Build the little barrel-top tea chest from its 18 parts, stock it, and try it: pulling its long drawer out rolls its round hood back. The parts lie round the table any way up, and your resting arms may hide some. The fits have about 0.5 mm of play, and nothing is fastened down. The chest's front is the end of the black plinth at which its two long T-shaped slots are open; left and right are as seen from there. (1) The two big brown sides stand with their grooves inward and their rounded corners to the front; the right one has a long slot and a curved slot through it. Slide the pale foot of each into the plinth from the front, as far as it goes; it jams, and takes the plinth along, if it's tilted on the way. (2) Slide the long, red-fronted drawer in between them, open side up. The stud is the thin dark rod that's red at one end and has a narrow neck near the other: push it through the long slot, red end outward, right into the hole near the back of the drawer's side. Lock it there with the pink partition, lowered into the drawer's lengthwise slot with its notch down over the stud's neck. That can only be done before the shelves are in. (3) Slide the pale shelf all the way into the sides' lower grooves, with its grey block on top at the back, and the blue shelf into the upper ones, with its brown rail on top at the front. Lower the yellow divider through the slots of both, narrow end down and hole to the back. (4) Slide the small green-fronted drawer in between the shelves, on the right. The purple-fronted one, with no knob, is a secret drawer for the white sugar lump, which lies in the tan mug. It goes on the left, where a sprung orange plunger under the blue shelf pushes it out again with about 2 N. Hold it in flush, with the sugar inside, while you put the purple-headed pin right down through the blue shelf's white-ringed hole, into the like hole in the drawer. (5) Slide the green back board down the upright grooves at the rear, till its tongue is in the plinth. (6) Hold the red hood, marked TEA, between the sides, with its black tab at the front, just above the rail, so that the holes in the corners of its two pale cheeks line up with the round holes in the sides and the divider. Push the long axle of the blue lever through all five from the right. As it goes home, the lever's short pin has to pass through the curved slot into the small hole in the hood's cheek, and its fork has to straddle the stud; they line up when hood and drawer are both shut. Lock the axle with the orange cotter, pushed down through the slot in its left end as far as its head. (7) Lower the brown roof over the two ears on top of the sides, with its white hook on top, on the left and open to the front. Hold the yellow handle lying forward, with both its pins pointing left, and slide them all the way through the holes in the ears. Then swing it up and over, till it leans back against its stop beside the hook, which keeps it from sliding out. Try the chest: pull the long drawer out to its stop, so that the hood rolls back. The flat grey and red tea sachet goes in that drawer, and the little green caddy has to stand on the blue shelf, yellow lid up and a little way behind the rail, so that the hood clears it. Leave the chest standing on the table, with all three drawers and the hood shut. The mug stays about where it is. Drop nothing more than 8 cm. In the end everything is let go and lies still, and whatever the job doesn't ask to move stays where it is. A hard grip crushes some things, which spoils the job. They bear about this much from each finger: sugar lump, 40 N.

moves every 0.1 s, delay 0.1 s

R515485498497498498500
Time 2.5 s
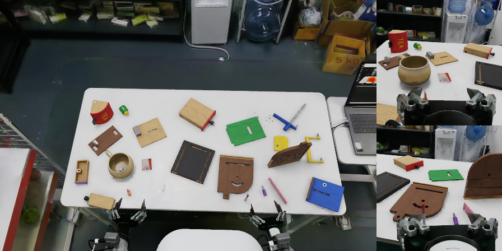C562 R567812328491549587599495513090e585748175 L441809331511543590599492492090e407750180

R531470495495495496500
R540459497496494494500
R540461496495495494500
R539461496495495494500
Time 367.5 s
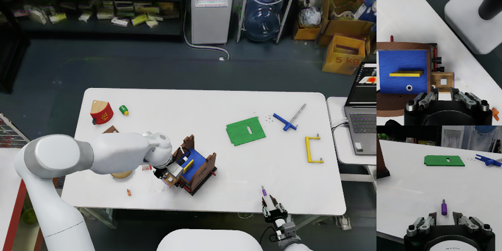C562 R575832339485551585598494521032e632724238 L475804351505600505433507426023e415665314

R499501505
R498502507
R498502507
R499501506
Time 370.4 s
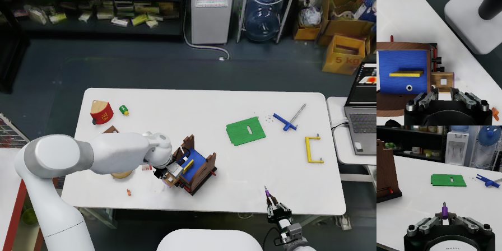C562 R571807333480547586596493526011e636704234 L475804351505600505433507426023e415665314

R479472490504493500490
R472476497505492501490
R469477500506491501490
R480484501504494500490
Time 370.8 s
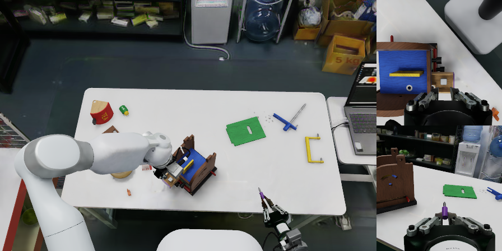C562 R561797330470542586593491536011e636699233 L475804351505600505433507426023e415665314

R480484503505494500490
R472480504507491500490
R466478505507490501490
R478484504504494501490
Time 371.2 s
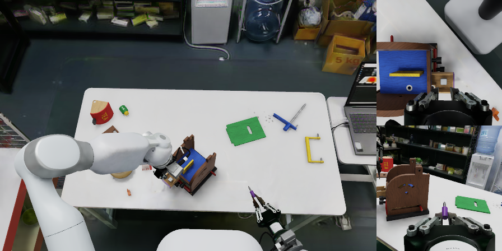C562 R553793330462537585589488544011e636700234 L475804351505600505433507426023e415665314

R478484504505493500490
R470482503507490499490
R466479504508490500490
R478485504505494500490
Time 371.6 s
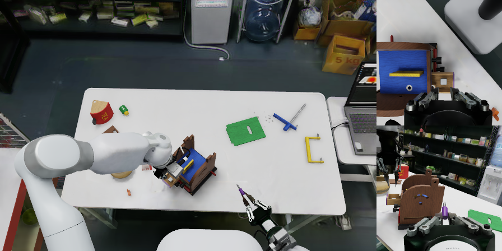C562 R540786331451530582582483555011e636703234 L475804351505600505433507426023e415665314

R478486503505493500490
R470483502507490499490
R466481502508489499490
R466481501508489499490
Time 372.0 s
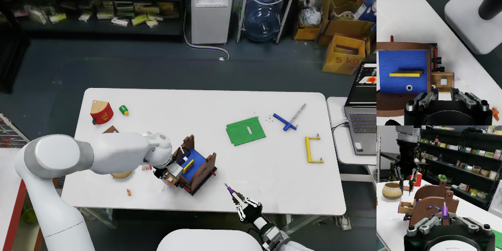C562 R529782331442525577574477563011e635708235 L475804351505600505433507426023e415665314

R466482500509489498490e497519500
R469483500508490498490e497519499
R470485497507490499490
R467484495509489498490
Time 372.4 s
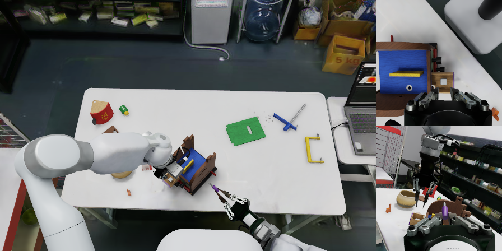C562 R517777330432520570564468570011e635714236 L475804351505600505433507426023e415665314

R472486497508490498490
R472485496508490498490
R470486494510488496490
R476488495507491498490
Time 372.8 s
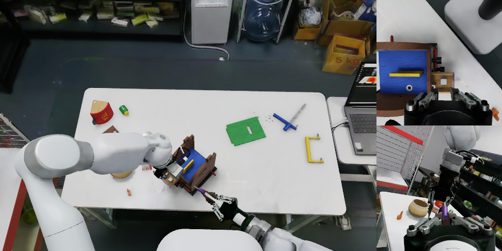C562 R502772326421516559547456576011e633721239 L475804351505600505433507426023e415665314

R477488495508491497490
R471489491511487495490
R480490495507491498490
R482491495507492497490
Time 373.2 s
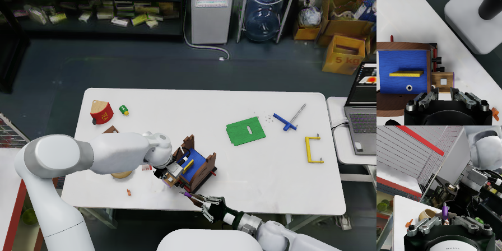C562 R493769323414515549535447577011e631726242 L475804351505600505433507426023e415665314

R475492489511488495490
R471490487513486495490
R475494488511487494490
R485495493507492496490
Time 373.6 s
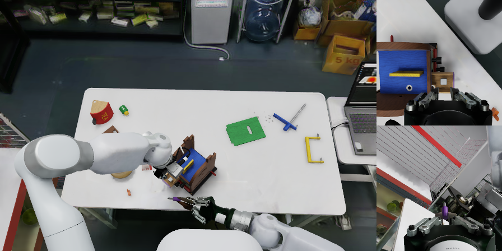C562 R483767318408516536517434573011e629731246 L475804351505600505433507426023e415665314

R488497495507493497490e494510504
R488500492507492496490e494511505
R489498494507493496490
R493497497505495497490
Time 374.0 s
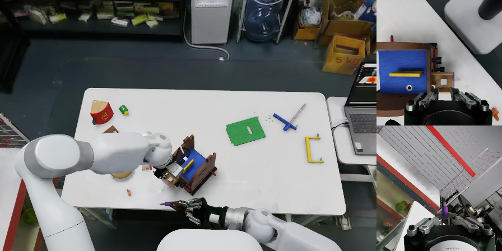C562 R477768314405519526503426568011e626736249 L475804351505600505433507426023e415665314

R494497498505496498490
R494499497505496498490
R494500496504495498490
R495500496505495497490
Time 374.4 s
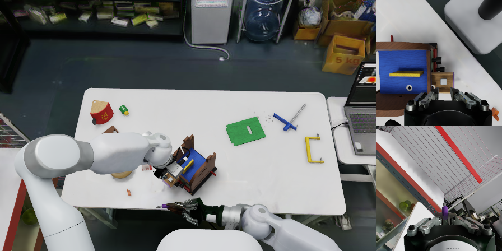C562 R475767313405521522498423564011e625737252 L475804351505600505433507426023e415665314

R495500497505496497490
R495499497504496498490
R497498498502498499490
hold
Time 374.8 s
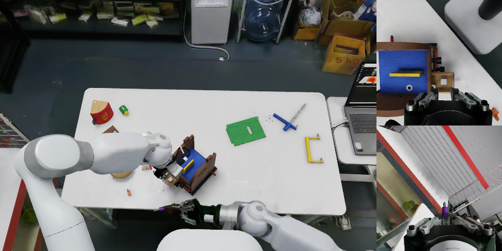C562 R473768311404523518492420559011e624738254 L475804351505600505433507426023e415665314

hold
hold
R495501495506494496490
R489504490511489493490
R489505492513488493490
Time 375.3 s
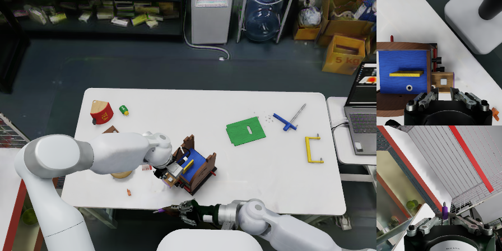C562 R472769309405527513485417554011e623739256 L475804351505600505433507426023e415665314

R492508493512489492490
R494509496512489491490
R495508496513489491490
R497510500513489491490
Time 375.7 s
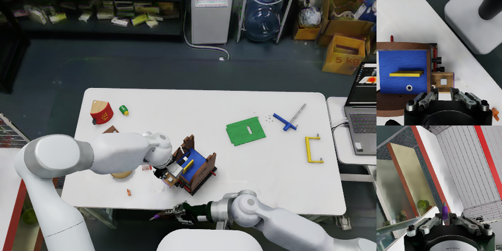C562 R468773306408539502463413532011e619741264 L475804351505600505433507426023e415665314

R498510499513489491490
R501510504514490491490
R502510505513490491490
R504511508513491491490
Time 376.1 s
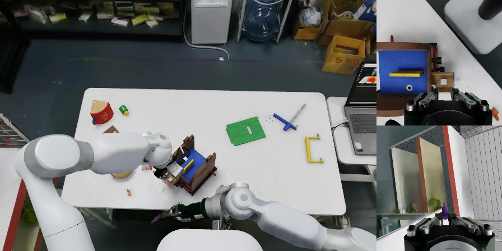C562 R468778306414551497449414511011e616741271 L475804351505600505433507426023e415665314

R505510510514491491490
R506509512514491490490
R506508513513491490490
R508507516514491491490 L498503498502497493478
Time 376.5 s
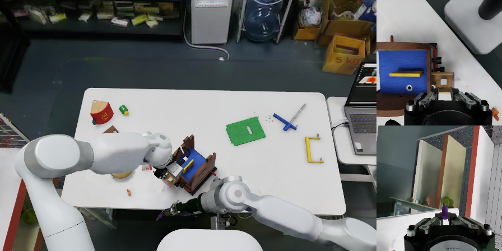C562 R471782309423564497437423487011e613739278 L475804351505600505433507426023e413666314

R509507518514491491490 L495507496504495486478
R510506521514492490490 L490510491503494484488
R510505523514492490490 L491511488502494484500
R511504526514492490490e495479520 L492510490502493484500
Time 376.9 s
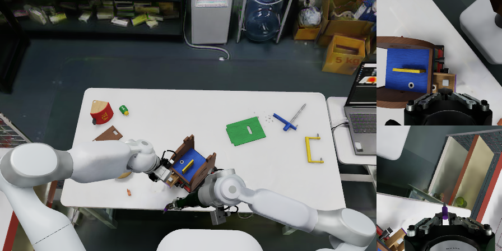C562 R476786318435576502429440462011e610735286 L473806350526596512443526422000e398671307

R512503529515493490490e496474521 L492510490503493484500
R513502532515493490490 L492511490503494484500
R511502532514492490490 L492511488502494484500
R511501535514493491490e493477518 L491511491502493484500
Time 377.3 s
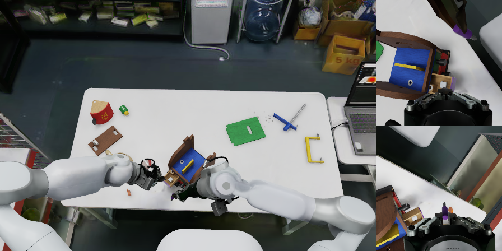C562 R481788330446583512427462443011e608727293 L471808348547586520458542420000e383679298

R510500536514494491490e495472518 L492511491502494485500
R508500525509496493490 L493509493501496491500
R505500524508496495490 L493508495501496492500
R507502532510496494490e494481512 L495506496503496489500
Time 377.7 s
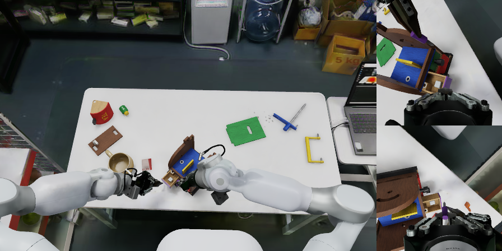C562 R485788340453586521429478434011e606720298 L469811346559577525470550419000e375686291

R506502531509497494490e493475514 L492509495502495490500
R504508531507497495490 L492510494501495491500
R501516531505498496490 L494508495502496490500
R501519530504499497490 L493508495501496491500
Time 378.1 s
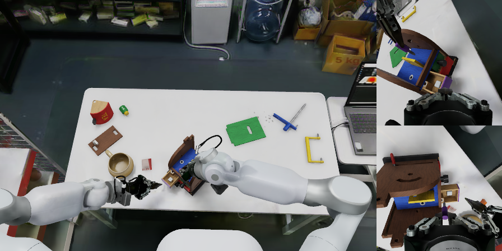C562 R486790353459586529431491428011e603714302 L468812344569565532483557419000e371692286

R500513519e490483511 L494507496500497495500
R501512515501500498490e491476512 L496505498501498495500
R502509518503499497490 L498503499502498494500
R500510516 L495506498501498496500
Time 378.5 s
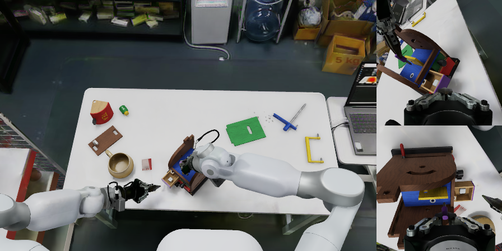C562 R486796361461586532432496427011e599710306 L467814343574557536492559420000e370696285

R500508513e491485508 L497504498500498496500
R500506510501500499490e491479509 L498502499501498497500
R502504510 L498503499501499498500
R500504507 L498502499500499498500
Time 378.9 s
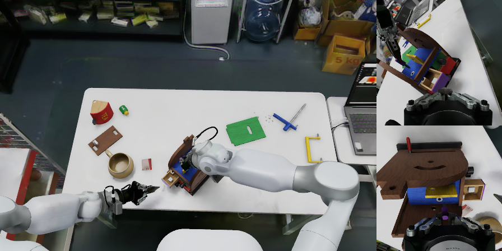C562 R486799366462586533432498427011e595705310 L466815342576553538498561420000e370698284

R500504508501499500490e492484506 L498502500500499498500
R500504507e490479507 L499502500501499498500e503500506
R502503508 L498502499501499498500e504500507
R501502505 L499503497
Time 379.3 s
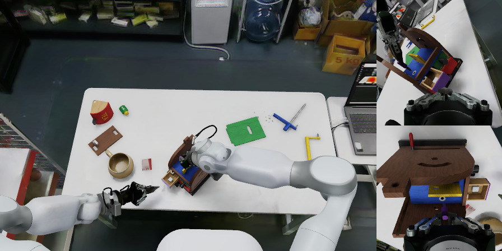C562 R486801369462586533433499426011e593701311 L465815343577550540501561421000e370699285

R500500502 L498502500
Re496492502
Re496492502
hold
